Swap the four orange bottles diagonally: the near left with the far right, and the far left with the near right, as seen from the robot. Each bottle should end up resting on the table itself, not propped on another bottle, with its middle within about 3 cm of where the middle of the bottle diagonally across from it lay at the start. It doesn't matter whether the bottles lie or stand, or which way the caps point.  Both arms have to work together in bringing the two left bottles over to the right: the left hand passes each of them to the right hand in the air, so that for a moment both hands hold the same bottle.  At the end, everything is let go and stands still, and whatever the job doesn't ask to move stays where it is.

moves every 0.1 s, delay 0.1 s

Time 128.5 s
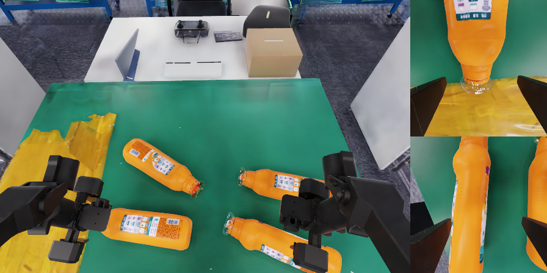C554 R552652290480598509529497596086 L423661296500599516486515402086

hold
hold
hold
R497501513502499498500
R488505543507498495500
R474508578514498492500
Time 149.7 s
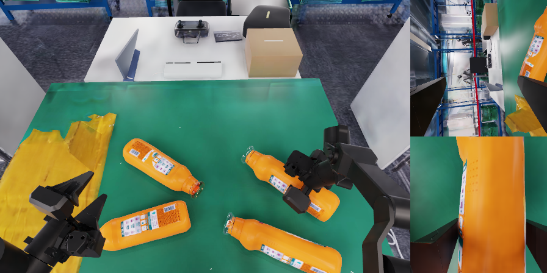C554 R563669324477595521563498577065 L443617303537512592495599489086

R503510497
R502512498
R501509499499500500523
R500504499499500501523
R500503500499500500522
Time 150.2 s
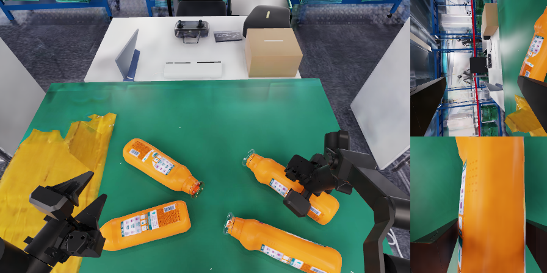C554 R564672323477595521563498577075 L443617303537512592495599489086

R499502499
hold
hold
hold
hold
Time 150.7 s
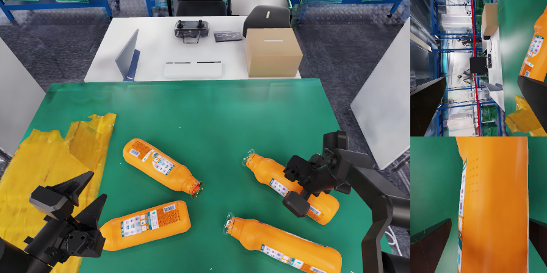C554 R564673323477595521563499578086 L443617303537512592495599489086

R504485496
R508470492
R512456490
R513451489
R512453490
R511458490
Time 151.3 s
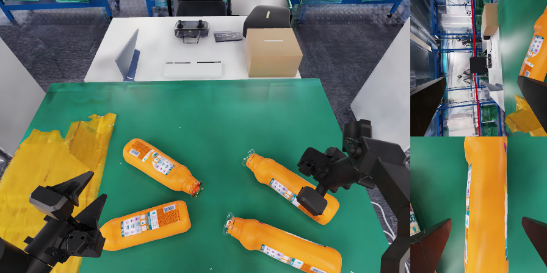C554 R569656319477595520563499577086 L443617303537512592495599489086

R505477494
R501492498
hold
hold
hold
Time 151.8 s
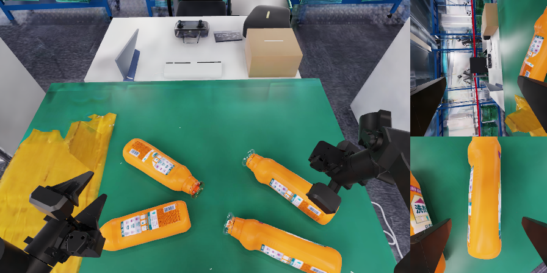C554 R570647317477595521563499578086 L443617303537512592495599489086

hold
hold
hold
hold
hold
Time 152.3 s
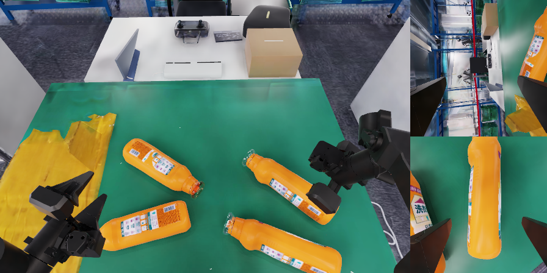C554 R570647317477595521563499578086 L443617303537512592495599489086

hold
hold
hold
hold
hold
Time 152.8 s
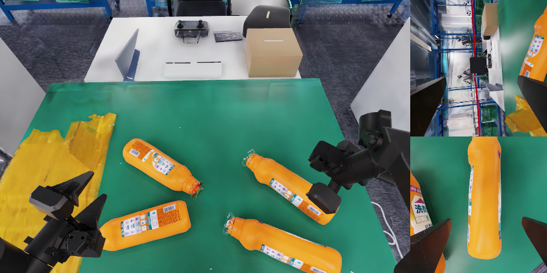C554 R570647317477595521563499578086 L443617303537512592495599489086

done
